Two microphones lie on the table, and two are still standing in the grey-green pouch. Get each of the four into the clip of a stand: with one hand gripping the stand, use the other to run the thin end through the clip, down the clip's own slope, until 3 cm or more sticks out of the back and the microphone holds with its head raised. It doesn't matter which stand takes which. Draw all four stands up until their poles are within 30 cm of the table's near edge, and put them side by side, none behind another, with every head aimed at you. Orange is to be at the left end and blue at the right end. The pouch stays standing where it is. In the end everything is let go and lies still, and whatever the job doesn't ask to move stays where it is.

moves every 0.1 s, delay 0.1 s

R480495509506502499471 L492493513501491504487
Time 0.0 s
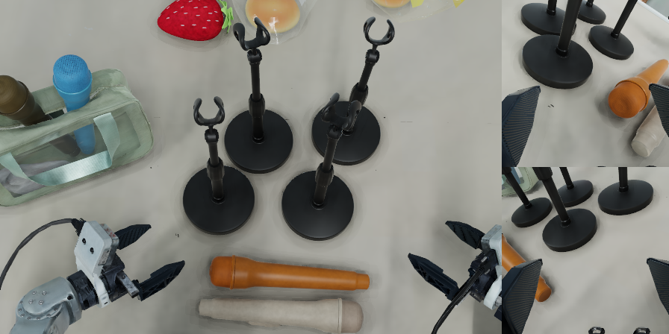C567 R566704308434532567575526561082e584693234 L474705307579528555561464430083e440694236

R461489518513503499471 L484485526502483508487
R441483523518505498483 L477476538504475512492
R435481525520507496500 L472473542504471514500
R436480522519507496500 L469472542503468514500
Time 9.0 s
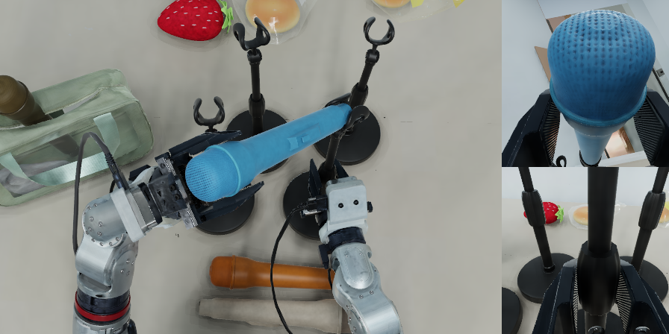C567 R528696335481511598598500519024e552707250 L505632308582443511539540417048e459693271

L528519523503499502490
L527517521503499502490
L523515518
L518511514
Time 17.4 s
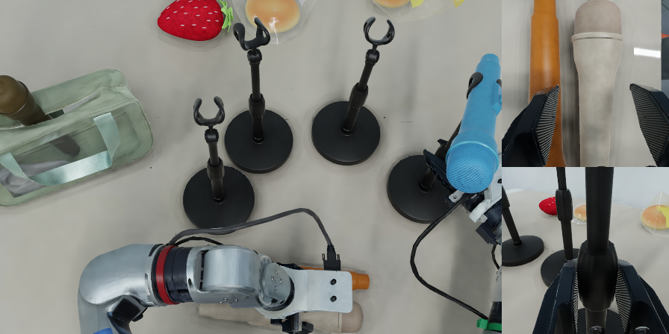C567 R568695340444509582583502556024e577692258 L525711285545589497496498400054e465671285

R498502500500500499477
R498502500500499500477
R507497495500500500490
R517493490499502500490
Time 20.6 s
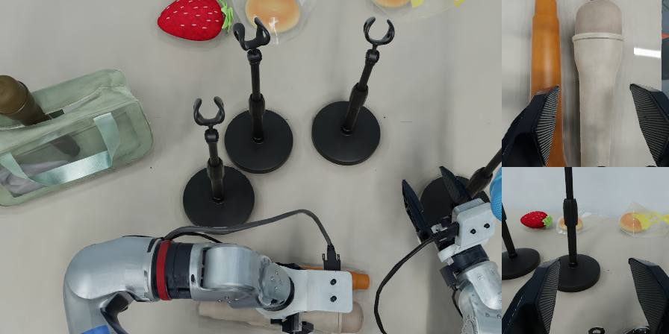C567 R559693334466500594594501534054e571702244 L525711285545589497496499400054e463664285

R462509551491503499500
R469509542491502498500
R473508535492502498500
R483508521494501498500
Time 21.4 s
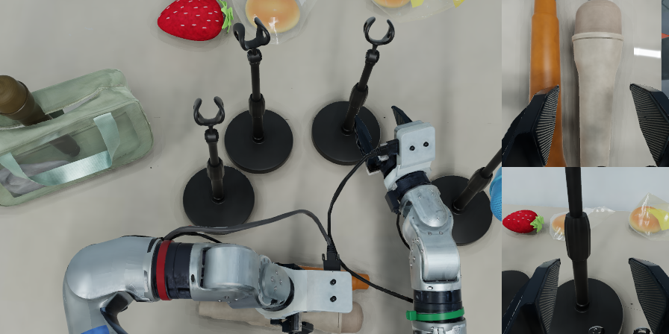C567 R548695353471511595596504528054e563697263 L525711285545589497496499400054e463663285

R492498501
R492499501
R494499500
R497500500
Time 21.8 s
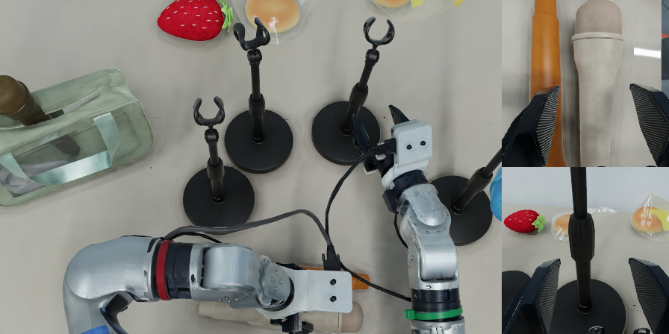C567 R547695354471511595596504529054e562697264 L525711285545589497496499400054e463663285

R498499500
hold
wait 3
R492500511501499500500 L503513499500501499500
R485501522501498499500 L506526498500501498500
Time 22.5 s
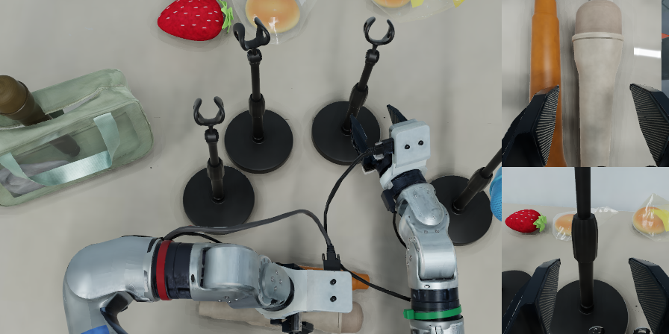C567 R546694355470510595595503530054e561696266 L525711285545589497496498400054e463665285

R483504530 L507534499
R488509531 L505533500
R493510522 L503522501
R498511512 L501513501
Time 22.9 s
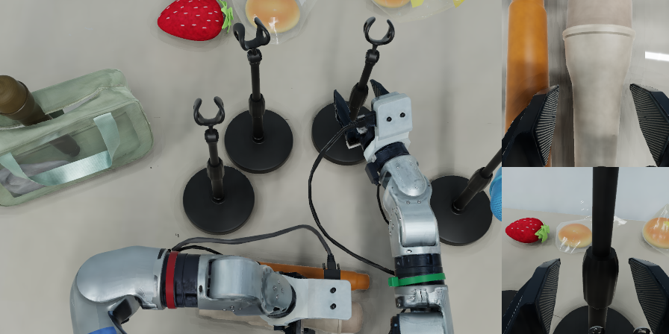C567 R541694365468509594595503532054e557690273 L526722285546589497496499400054e463670285

R500507504 L501505500
R499502502 L501503499
R499499500501500500460 L501502498500501500460
R499498500501499500460 L501501498500501499460
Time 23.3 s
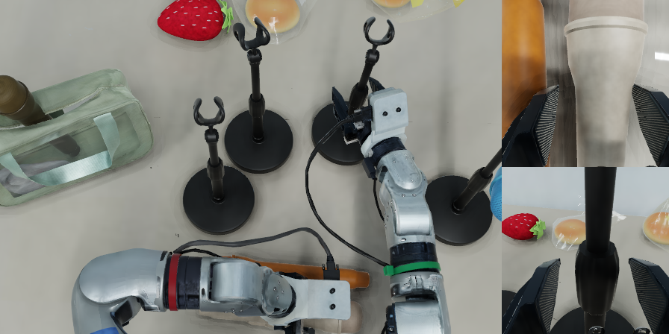C567 R541696366469511594595503531041e555687275 L526723285546589497496499400041e463672284

R499497500501499500460 L501501498500501499460
R500499500500500500477 L500501498500501500462
R500499500500500500477 L500501498500501500462
R500498500500500500477 L500501498499500500462
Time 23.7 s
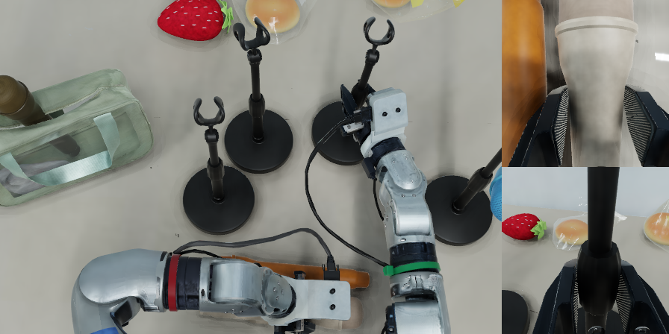C567 R541696366469511594595503531024e556688275 L527723285547588498495500400038e463671284

R500494492501495500490 L500481498
R499490483501490500490 L499461498
R498490463501481500490 L509438500503505491490
R494490448501474501490 L518429503507509481490
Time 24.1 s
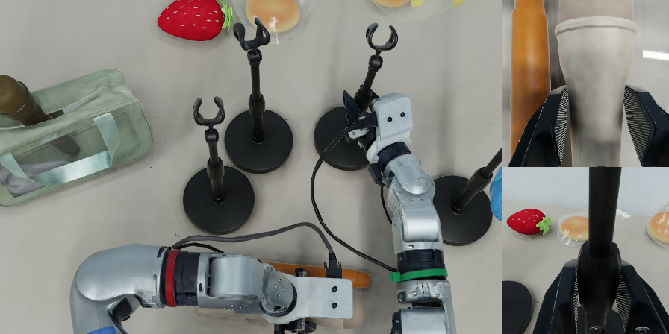C567 R542696361460512591592502540024e560691271 L527713285548587498494501400038e463667285

R492489439502471502490 L527425503510511475490
R489489437502472503490 L533423504512511472490
R491489438502475503490 L535422505513510472490e501490500
R494488441502477503490 L533422505513509472490e504493502
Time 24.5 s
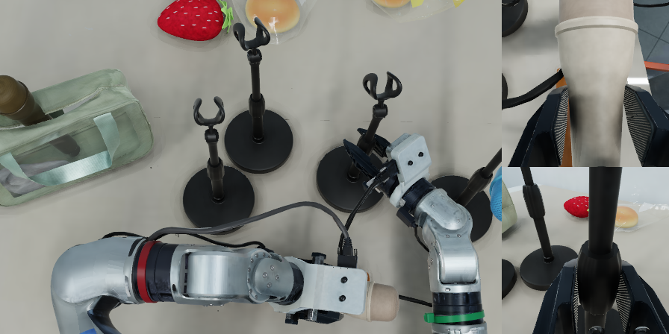C567 R539696339433513573574502567024e570696260 L536689285571570496482513402038e461660285

R496488451502481503490 L532420505514507472490
R498488459502485503490 L531419505515506472490
R500493476503492503490 L530418505514505472490
R502499488503496503490 L529418505514505471490
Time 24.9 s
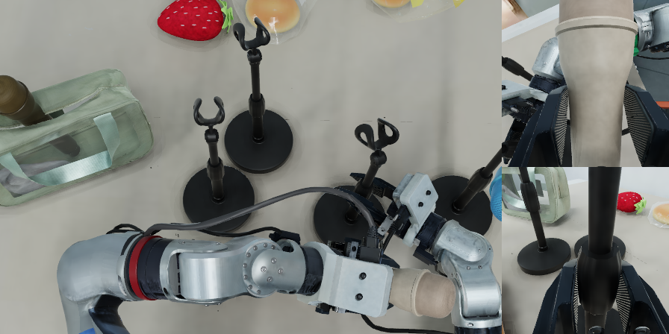C567 R536696324419513558559504581024e575698252 L547664284589545496480533408038e464657286

R503499497503500503490 L527418507515504471490
R505498500502501502490 L526418509516504470490
R505498501 L522427514517503472490
R505498501 L518436518517503474490
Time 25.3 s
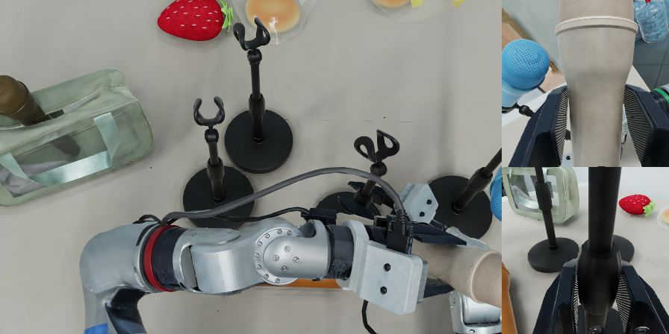C567 R536696323418511557557503582024e575698250 L557639285599514494488552415038e470655287

R505498501 L511451521515501480490
R505498501 L508463520513501484490
R504498501 L503479514508500491490
R503498501 L501488507505499495490
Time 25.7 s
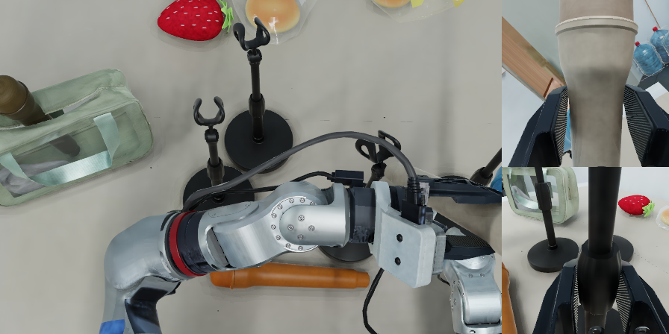C567 R537696323419510557558503582024e575698250 L561627291600495492497564423038e475655288

R502498501 L499493503502499498490
R501498501 L499495501
L499495501
L499495501
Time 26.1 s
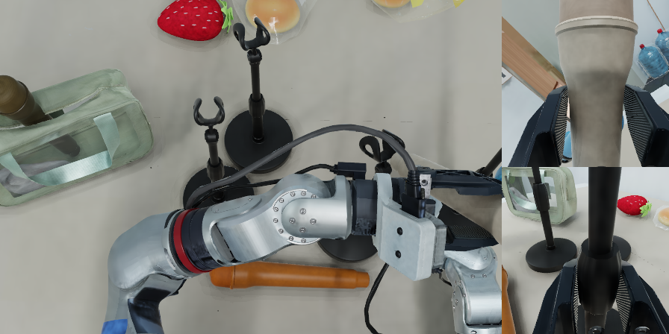C567 R537696323419510558558503581024e575698250 L561626291600494492498565424038e476655288

L499495501
L499496501
L499498501
hold
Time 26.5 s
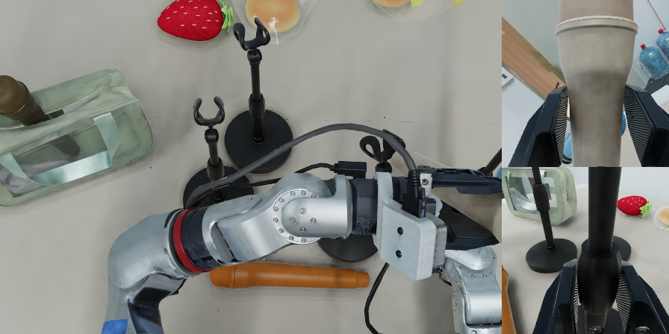C567 R537695323419510558558503581024e575698250 L560625292600493493499565424038e476655288

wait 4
L501503502502500500490
L501505503
L502509504503501501490
L503512504503501502490
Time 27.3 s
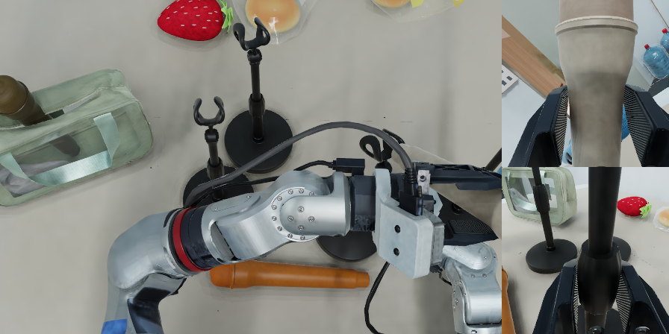C567 R537695323419510558558503581024e575698250 L560625293599493493500567426038e475655288

L500514507502501502490
L497516510
L495518511
L494517512
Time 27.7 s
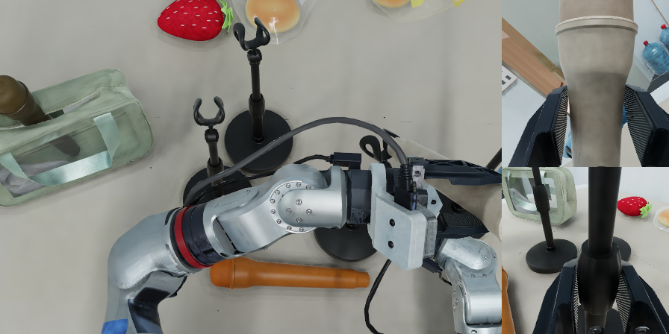C567 R537695323419510558558503581024e575698250 L560630296600493493499569427038e475658288

L492521515
L490524518
L488528522
L487530524
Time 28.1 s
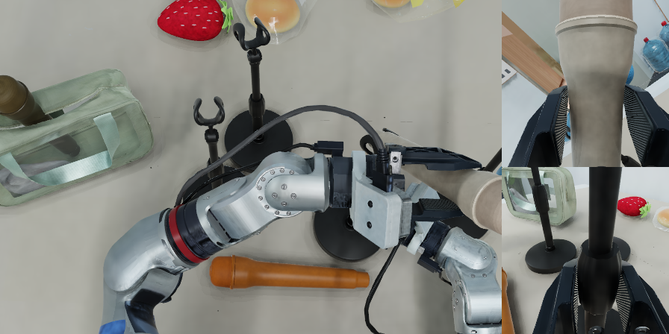C567 R537695323419510558558503581024e575698250 L556637303600494493499568427038e473663287

L488527522
L490523519
L492520515
L494520515
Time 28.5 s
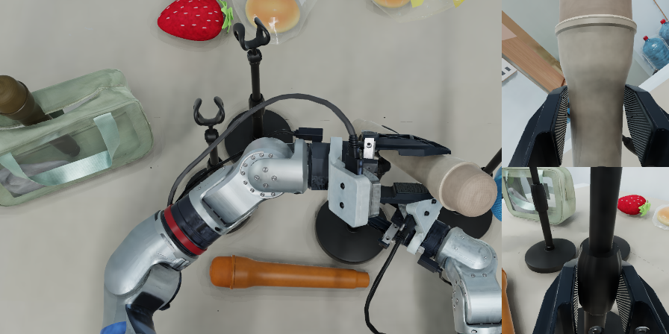C567 R537696323419510558559504581024e575698250 L553643309599492491499570429038e472667287

R499499499 L496517512498499502490
L498513508498499502490
L499511506497498503490
L500511506497498503490
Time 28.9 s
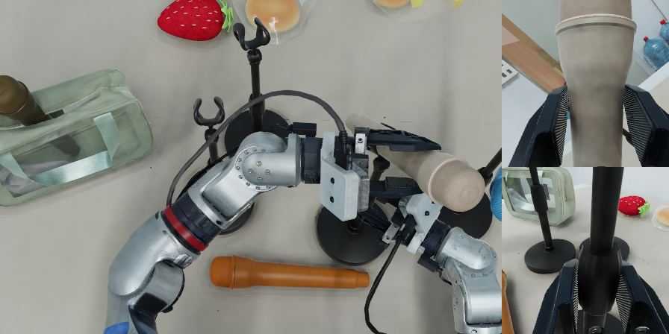C567 R537695323419510558559504581024e575698250 L552645310599491490499571430038e473668287

L502507502497498503490
L503503499497498503490
L503503499497498503490
L502504500497499502490
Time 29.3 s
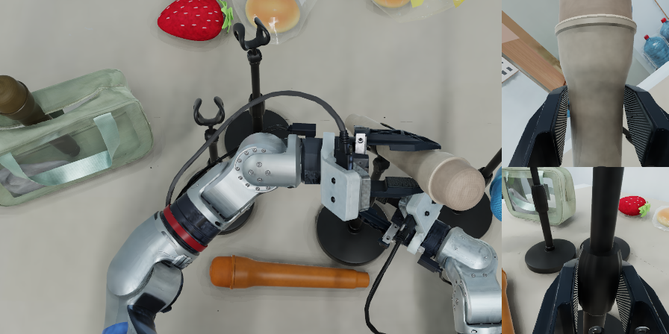C567 R537695323419510558559504581024e575698250 L552645310599492492499570429038e473668287

L502504500
L502504501
L502505501
L502504501
L502504499
L502504499
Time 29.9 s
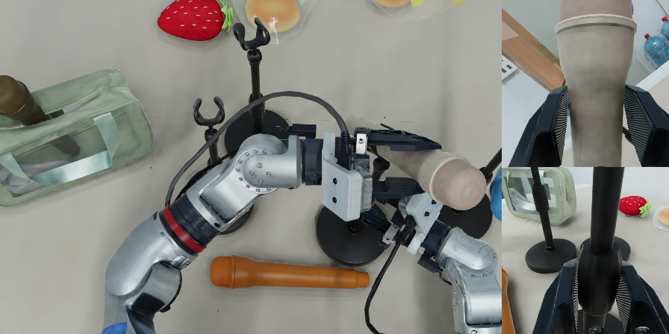C567 R537695323419510558559503581024e575698250 L552645311599492492500570428038e472668287

L501504500
L501504501
L501504500
L501503499
L501503499
L501503500
L500503500
L500503500
L500503500
L500503501
L500503500
L500503500
L500502500
L500503500500500501524
L500503501500500501524
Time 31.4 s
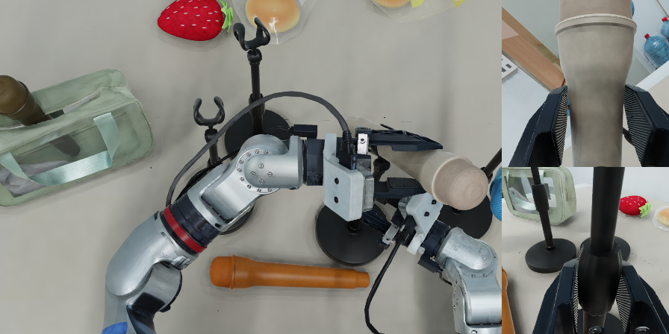C567 R537695323419510558558503581024e575698250 L552646311599493492499569428040e472668287

L500501500500500500521
R503504502 L499487495504502496500
R504505501498502500490 L500487495503501496500
R503504501 L500490496503501497500
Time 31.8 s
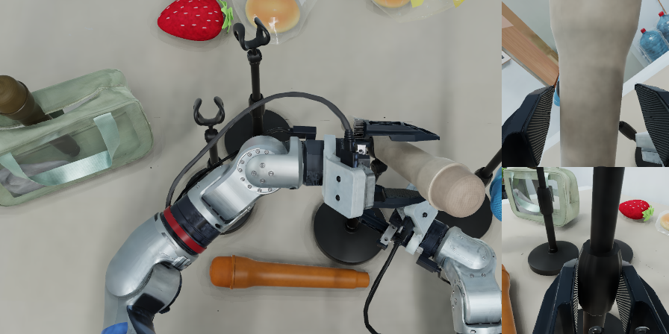C567 R536695323418509557557502582024e575698250 L552648312600495493498568426061e472668287

R503503501 L500494498
R502501501 L495497499
L491500501
L474502501
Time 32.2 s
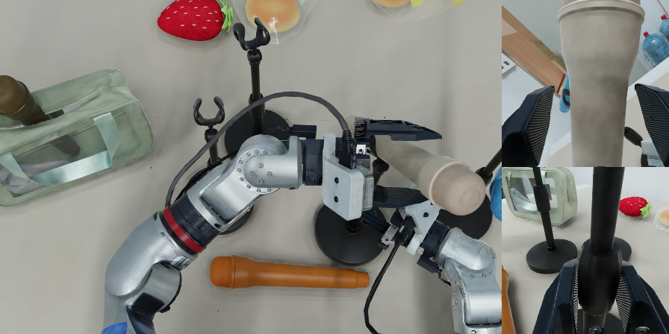C567 R537695323419509558558503581024e575698250 L551646311600494493499569428061e470668286

L460504502
R501496503502505500490 L444503505493491496508
R502492506504510499490 L438502507488482491508
R506492511504521499490 L435502508484475488505
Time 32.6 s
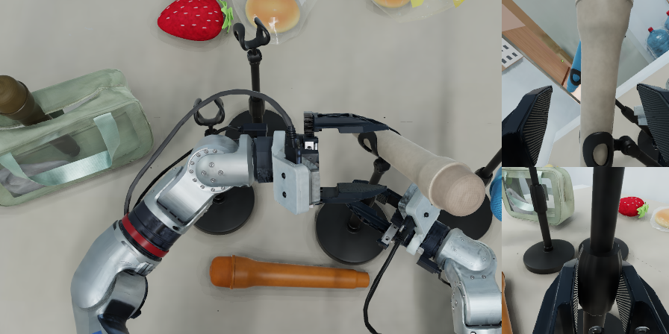C567 R538695324422509562563502578024e574699249 L533649315599491506510564424068e458671281

R511494515503529499490 L439500508484474487500
R518497517501534499490 L440500509484473487500
R523497517501535498490 L439501511485472487500e469507458
R524497514501532498490 L439504512485471487500e474505459
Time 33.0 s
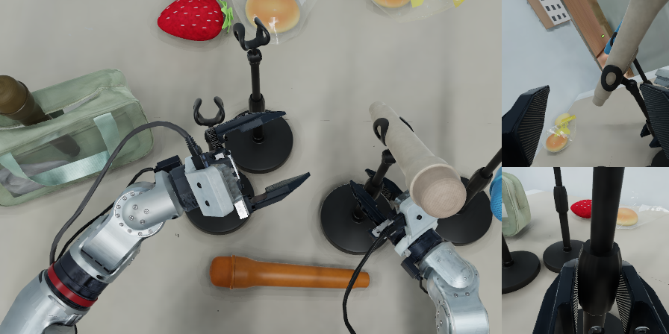C567 R543694330451509587587500549024e570703246 L511651320590483541544545422069e441674267

R522498511501528498490 L438504513486470488500
R515501507501520498490 L438506513486470489500
R509505504501513498490 L439509513486470489500
R501506501501505498490 L439512513485470489500
